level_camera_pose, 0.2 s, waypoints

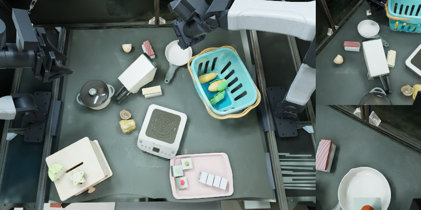R 99 650 431, -26 86 43, 86 0 51, 33. L -277 515 275, 71 60 36, 45 0 -89, 47. Camera 768, -1 96 28, 100 1 0
R525663358474586543586500551033 L431629319571560536545500411047

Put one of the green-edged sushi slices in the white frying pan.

R520672363473586543585500552023
